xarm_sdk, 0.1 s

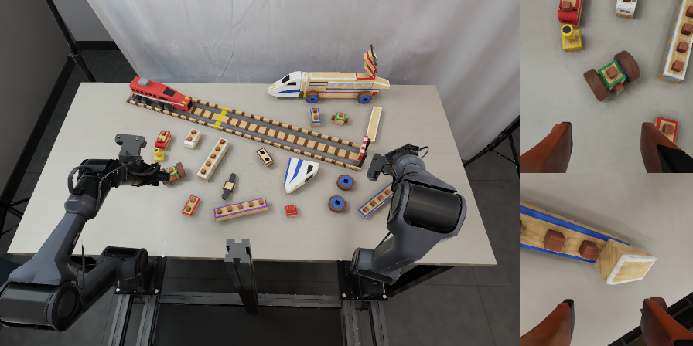R 268 -450 85, 24 -43 -87, 85 -33 40, 51. L 230 277 167, 50 -5 -86, -11 -99 0, 50. Camera -192 -49 903, 50 3 -86, 3 -100 -2
right.set_servo_cartesian([267.7, -450.4, 85.2, 155.3, 16.7, 61.3])
right.set_gripper_position(433)
left.set_servo_cartesian([230.3, 277.0, 166.7, -179.8, -30.4, -6.3])
left.set_gripper_position(425)

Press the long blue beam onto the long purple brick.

right.set_servo_cartesian([267.9, -450.4, 93.6, 153.1, 10.9, 49.3])
right.set_gripper_position(436)
left.set_servo_cartesian([230.3, 277.0, 166.6, -179.7, -30.5, -6.4])
left.set_gripper_position(437)
